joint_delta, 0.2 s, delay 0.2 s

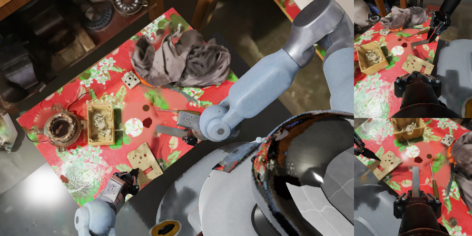R joints -12 55 -78 107 95 -25 53, 272 -30 12, 22 17 -96, 62 -78 0, 26. L joints 79 -47 -12 -100 5 17 43, 275 166 17, 21 -53 -82, -93 -37 0, 0. Camera 113 129 1287, 17 -13 -98, -62 -78 0

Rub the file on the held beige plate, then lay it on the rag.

R565564516514681407589474 L501499501501501502499500
